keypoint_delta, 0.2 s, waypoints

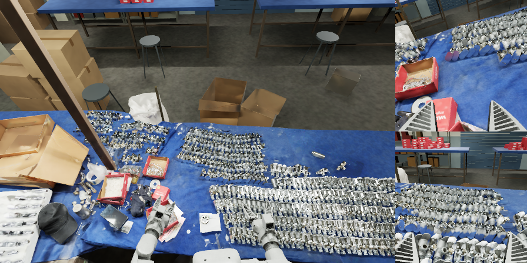R 271 1101 412, -6 36 93, 100 0 7, 119. L -199 1135 435, 13 54 83, 93 22 -28, 72. Camera 1301, -2 77 63, 100 3 0

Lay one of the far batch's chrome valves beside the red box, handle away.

L510498539503518478525507500
